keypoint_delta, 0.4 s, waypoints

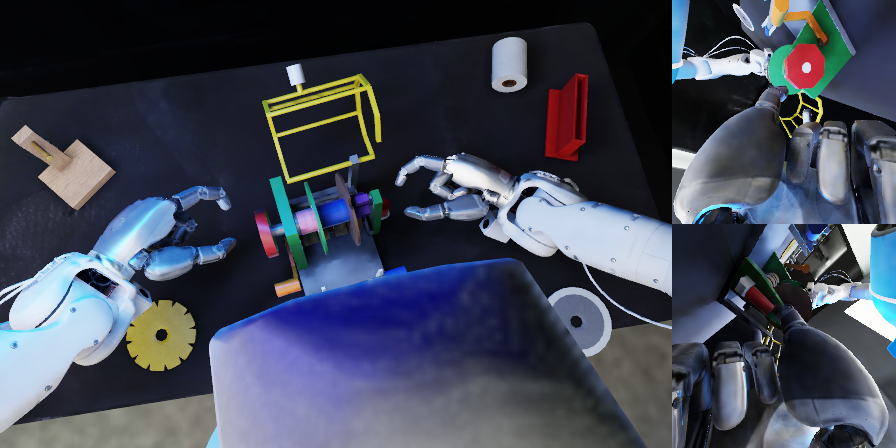R 116 725 237, -89 39 -24, 26 1 -97, 37, tips -49 -71 202, -48 -120 202, -26 -75 100, -5 -78 94, 13 -85 83. L -155 633 165, 77 62 16, -21 1 98, 42, tips -46 71 198, -46 122 199, -25 76 99, -4 79 94, 15 84 84. Camera 814, 0 97 26, 100 0 0

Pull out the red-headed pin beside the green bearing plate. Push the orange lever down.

R497507500501499493499498502 L517585413504470531542412551t500501500i500500500
